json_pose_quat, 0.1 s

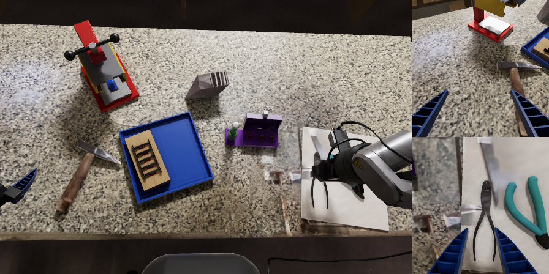R 332 -400 46, 12 0 -99, -3 -100 0, 43. L 336 426 130, 75 -29 -60, -35 -94 1, 102. Camera 156 -12 848, 34 -6 -94, -1 -100 6
{"right": {"position": [0.332, -0.400, 0.046], "rotation": [0.001, 0.998, -0.017, 0.058], "gripper": 0.043}, "left": {"position": [0.336, 0.426, 0.130], "rotation": [0.083, 0.879, -0.160, 0.441], "gripper": 0.102}}

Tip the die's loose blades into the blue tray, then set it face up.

{"right": {"position": [0.332, -0.344, 0.066], "rotation": [-0.017, 0.997, 0.060, 0.042], "gripper": 0.044}}
